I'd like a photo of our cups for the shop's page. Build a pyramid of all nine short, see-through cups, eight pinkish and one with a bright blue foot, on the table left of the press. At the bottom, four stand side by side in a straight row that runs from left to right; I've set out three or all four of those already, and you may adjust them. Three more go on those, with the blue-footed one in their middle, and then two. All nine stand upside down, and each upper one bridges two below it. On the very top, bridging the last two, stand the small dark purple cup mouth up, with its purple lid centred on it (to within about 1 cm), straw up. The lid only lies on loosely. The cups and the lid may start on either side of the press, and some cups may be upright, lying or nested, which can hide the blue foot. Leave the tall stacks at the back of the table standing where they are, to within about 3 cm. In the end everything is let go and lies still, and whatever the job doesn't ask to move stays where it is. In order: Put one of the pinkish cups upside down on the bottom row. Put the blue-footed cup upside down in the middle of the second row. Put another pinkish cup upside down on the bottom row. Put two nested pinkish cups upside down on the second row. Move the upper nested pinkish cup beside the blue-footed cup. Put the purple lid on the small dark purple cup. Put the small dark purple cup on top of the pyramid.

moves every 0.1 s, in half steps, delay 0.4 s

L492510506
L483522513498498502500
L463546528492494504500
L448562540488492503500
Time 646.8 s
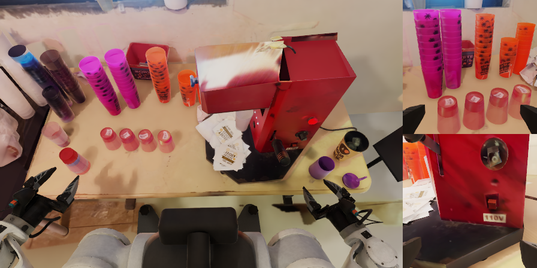C561 R595718319462527589592504538080e565692206 L395686316534528590594498466080e425687203

L438578551486492503500
L429586557484490505500
L429588557484488507500
L434584555484490505500
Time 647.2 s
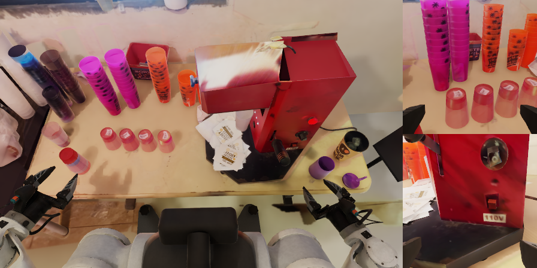C561 R595718319462527589592504538080e565692206 L388694321529534589595498469080e420688206

L448570548486492503500
L458556540488494503500
L477540529492496502500
L489526522
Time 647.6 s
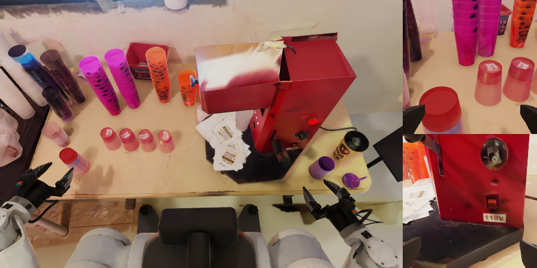C561 R595718319462527589592504538080e565692206 L373712332521546586597500477080e410688215

L497512512
L498502506
hold
hold
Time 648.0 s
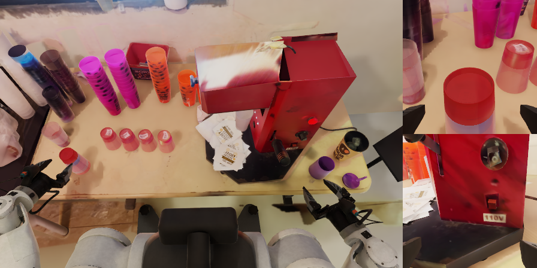C561 R595718319462527589592504538080e565692206 L368721339517551584598500480080e405688221

hold
L500506506
L501512514
L505520526
L506524538
L506524538
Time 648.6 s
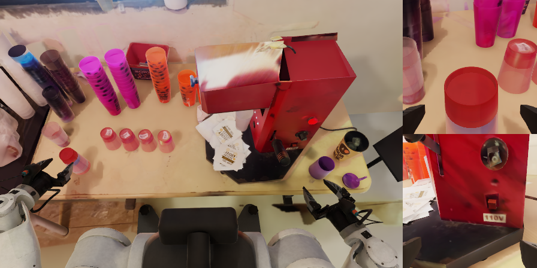C561 R595718319462527589592504538080e565692206 L368721339517551584598500480080e404689223

L506520534
L505514522
L505508514
L502504508498500500466
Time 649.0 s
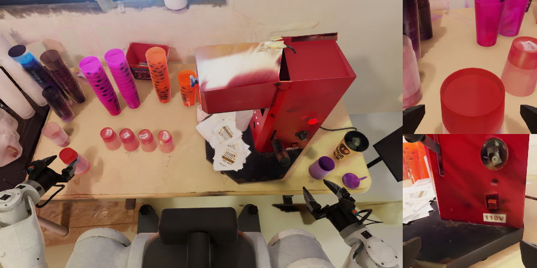C561 R595718319462527589592504538080e565692206 L368725345517551584598500480080e403690226

L500502504498500500466
L500500502500500500479
L500500500500500500489
L500500500500500500489
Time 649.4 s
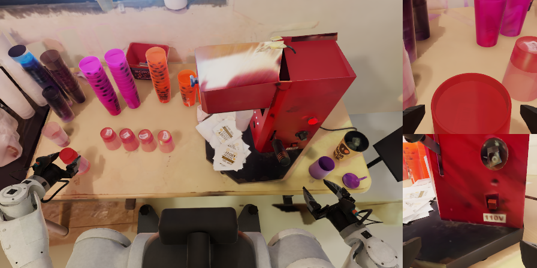C561 R595718319462527589592504538080e565692206 L369728349517551584598500480068e403691230

L500500500500500500489
L500486500
L500474500
L500464502
L502464500
L502476500
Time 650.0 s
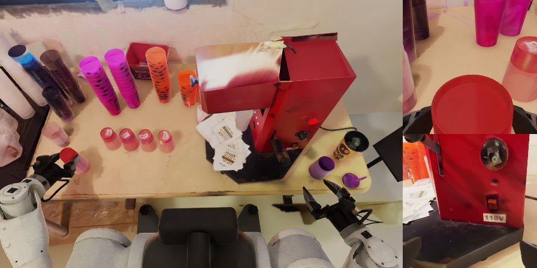C561 R595718319462527589592504538080e565692206 L369728349517552584598499480058e402691230

L502490500
hold
hold
hold
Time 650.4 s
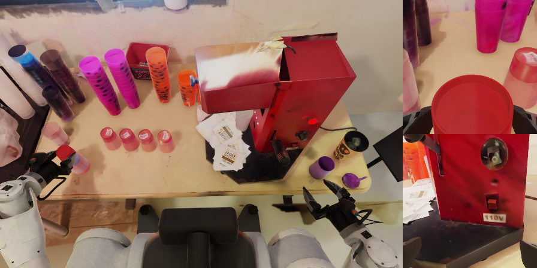C561 R595718319462527589592504538080e565692206 L369722350517552584598500480058e401690230

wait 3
L500484500
L500470500
L500438500
L500414500
L522402509502526502490
L543408514502554500490
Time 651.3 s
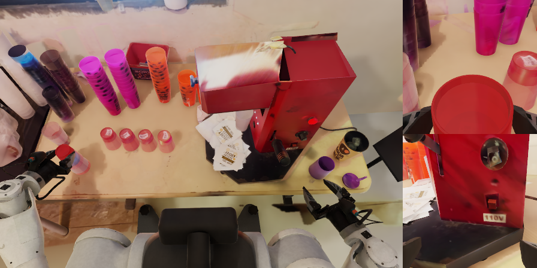C561 R595718319462527589592504538080e565692206 L369720350517552584598499480058e400689230

L569440525502558502490
L592468536502552502490
L620494541500540500490
L626506546502528500490
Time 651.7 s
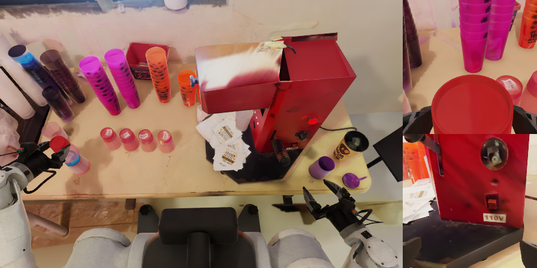C561 R595718319462527589592504538080e565692206 L374703350530551581594499466058e395684232

L636520544502518500490
L636524544502512502490
L640526542500508500490
L638526544
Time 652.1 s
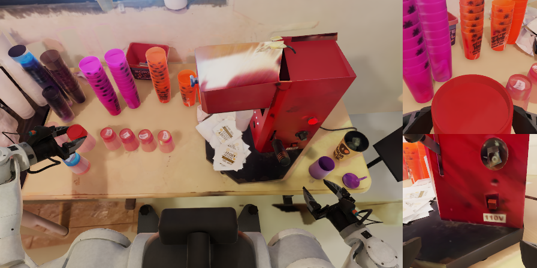C561 R595718319462527589592504538080e565692206 L398697359556550566577500436058e387676242

L634524542502506498490
L628522540502508498490
L607518535502510500490
L587514528502510500490
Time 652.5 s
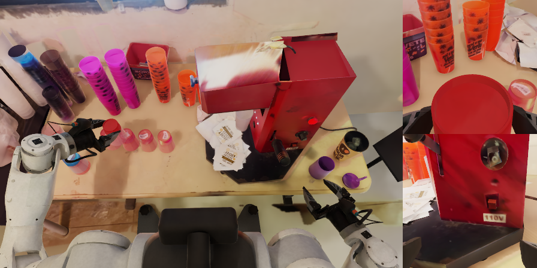C561 R595718319462527589592504538080e565692206 L424703368558551564574500433058e389680249

L553514520500508498490
L531516513500506498490
L512510509
L506504504
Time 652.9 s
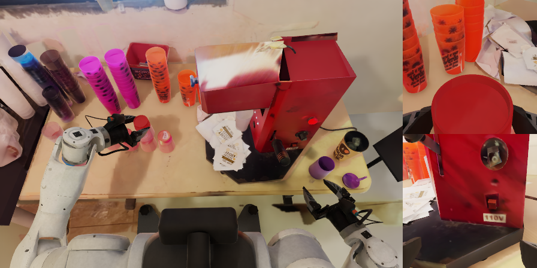C561 R595718319462527589592504538080e565692206 L446708374562550560570501428058e393687258

L498500504
hold
hold
hold
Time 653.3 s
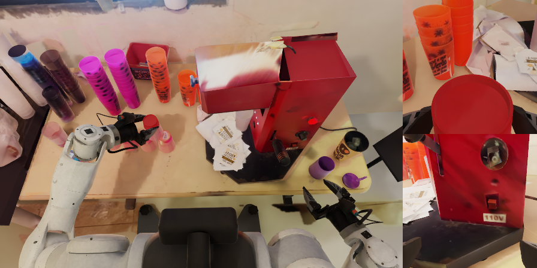C561 R595718319462527589592504538080e565692206 L450710375564550558568500426058e395688261

L498506500
L498514498
L496520496
L496522496
L498518498
L500512498
L500508500500500500514
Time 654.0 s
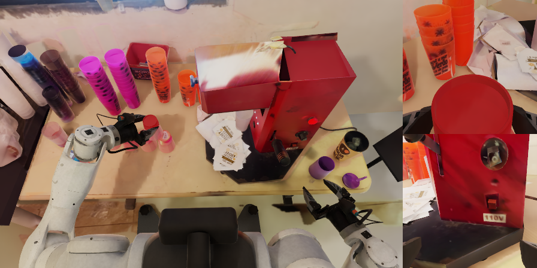C561 R595718319462527589592504538080e565692206 L450712376564550559568501426058e396689261

L500506500500500500511
L500504498498500500507
hold
hold
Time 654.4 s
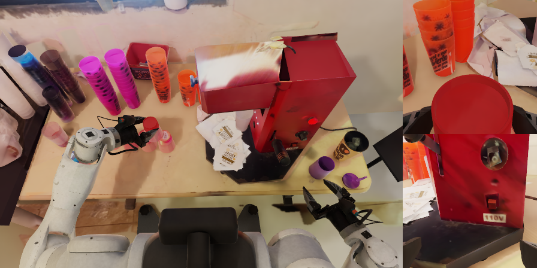C561 R595718319462527589592504538080e565692206 L450714375564550559568501426060e396689260

hold
hold
L494496494
L487490487
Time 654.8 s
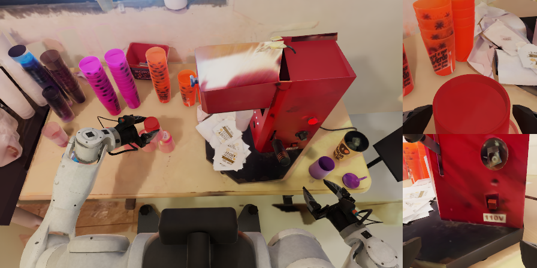C561 R595718319462527589592504538080e565692206 L450714375564550559568500426068e396689259

L471476475
L460468462
L432474453498498506506
L412482448494498508506
L392492449492498510508
L380502453491498512505
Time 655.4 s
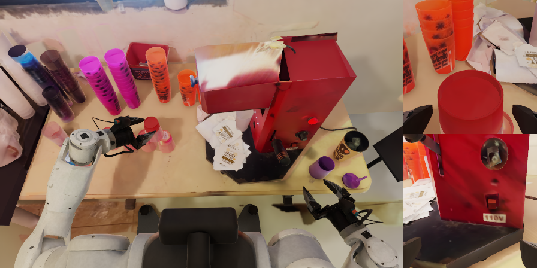C561 R595718319462527589592504538080e565692206 L444710371564550559568500426068e393686255

L368510458491498512505
L366512462491498512500
L365516466494496510500
L367518468494496510500
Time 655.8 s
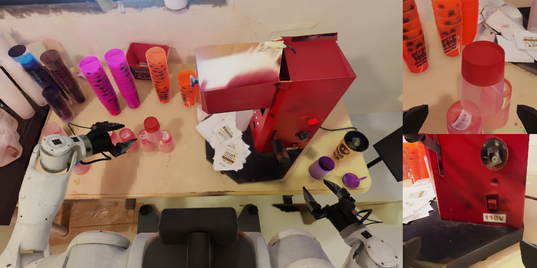C561 R595718319462527589592504538080e565692206 L425707360561557556568500426077e387677246

L365526470494498508500
L367526472494498508500
L373536468494498508500
L383538469494498506500
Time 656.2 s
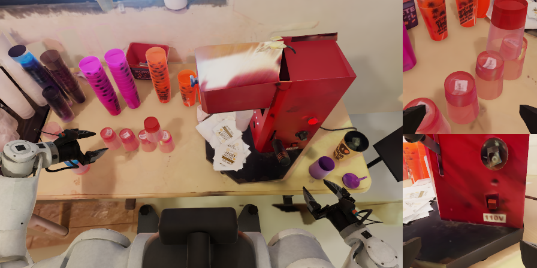C561 R595718319462527589592504538080e565692206 L398710353556563553568501427079e383670243

L407542470494498504500e487464531
L429540475494498504500e489470530
L459538480494500504500
L482526491
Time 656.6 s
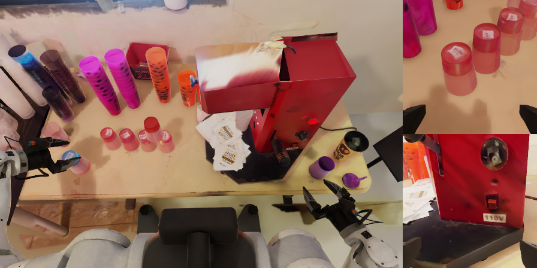C561 R595718319462527589592504538080e565692206 L373717346554568550567501426079e381664247

L496512500
L498504502
hold
hold
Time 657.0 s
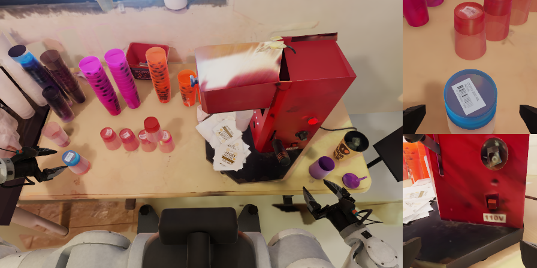C561 R595718319462527589592504538080e565692206 L364724342552570548568500426079e379660251

hold
hold
L504506504
L508514508
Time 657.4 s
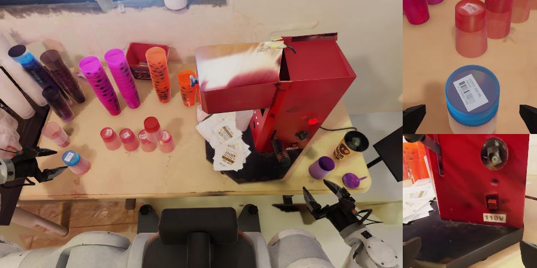C561 R595718319462527589592504538080e565692206 L364725342552570548568500426079e379661252

L515526517
L521532523e504512510
L523530523e504510510
L521526519
L515518515
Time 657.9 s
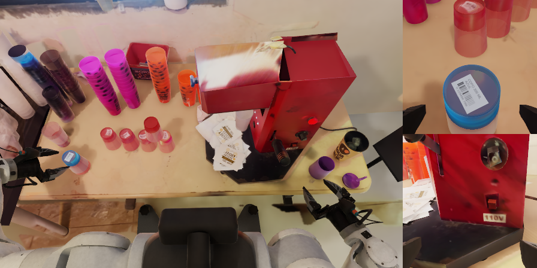C561 R595718319462527589592504538080e565692206 L365728344552571548567500426079e380663253

L510512510
L504504506500498502467
L502502504500498502467
L502500500500500500479
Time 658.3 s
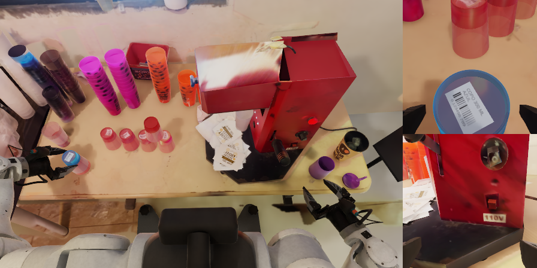C561 R595718319462527589592504538080e565692206 L369733347552570548567500426079e381665255

L500500500500500500489
L500500500500500500489
L500500500500500500489
L500486500
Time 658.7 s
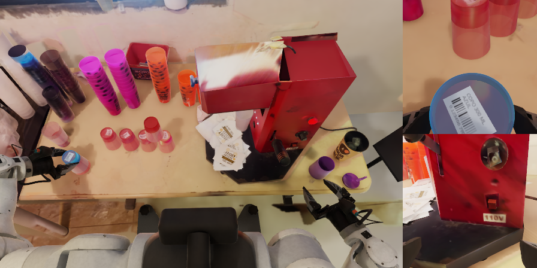C561 R595718319462527589592504538080e565692206 L370734348552571548568501427059e381665255

L500472500
L500464502
L500466500
L500480500
L500494498
hold
